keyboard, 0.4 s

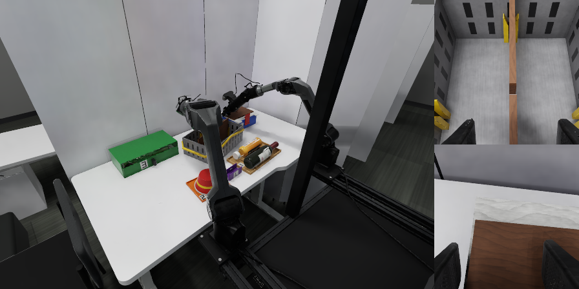R 58 572 1246, -47 71 52, 68 -8 73, 49. L -40 510 956, 40 70 59, 83 -1 -55, 49. Camera 662, 0 54 84, 100 0 0

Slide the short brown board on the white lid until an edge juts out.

R> a1 f6
